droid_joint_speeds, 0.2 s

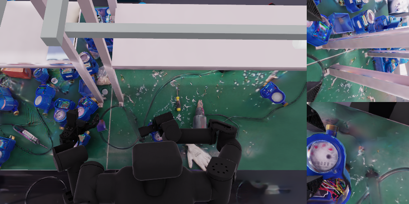R joints -46 -31 86 -123 48 70 103, 261 -53 99, -18 -2 -98, 92 34 -18, 83. L joints 22 12 28 -153 -7 72 -48, 374 336 242, 79 -21 -58, -25 -97 0, 108. Camera 25 15 1392, 33 -2 -95, -1 -100 2

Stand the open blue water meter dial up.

[-0.60, 0.24, 0.49, 0.24, -0.46, -0.05, 0.03, 0.61, 0.00, 0.00, 0.00, 0.00, 0.00, 0.00, 0.00, 0.00]
